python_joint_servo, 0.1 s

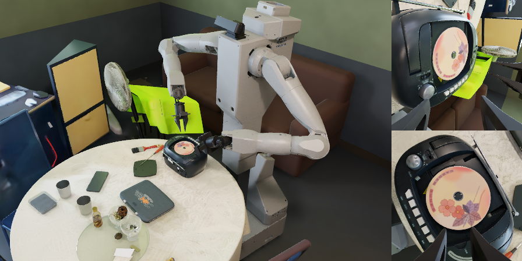R joints -54 -69 89 131 -52 -44 5, 360 -106 224, 17 49 -86, 95 -32 1, 25. L joints -2 55 -32 -125 131 33 -31, 356 69 225, 16 -81 -56, 13 -55 83, 53. Camera 1220 1334 1364, -46 -69 -56, -83 55 0
right.servo_j([-0.937, -1.196, 1.552, 2.288, -0.915, -0.763, 0.084])
right.gripper.move(0.025)
left.servo_j([-0.038, 0.958, -0.564, -2.184, 2.279, 0.570, -0.539])
left.gripper.move(0.053)

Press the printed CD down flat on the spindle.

right.servo_j([-0.924, -1.134, 1.562, 2.226, -0.924, -0.754, 0.081])
right.gripper.move(0.024)
left.servo_j([-0.043, 0.957, -0.563, -2.186, 2.273, 0.566, -0.536])
left.gripper.move(0.054)
